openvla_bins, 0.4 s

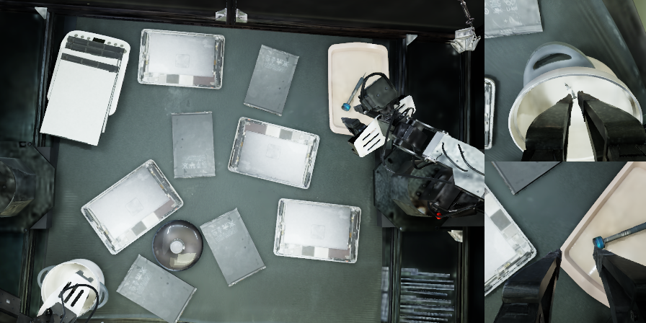R 244 -104 771, -41 -38 83, 77 -63 9, 31. L -360 287 765, -5 8 100, -57 82 -9, 4. Camera 840, 6 -7 -100

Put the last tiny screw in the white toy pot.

128 128 128 128 128 128 127 128 128 129 128 128 128 0
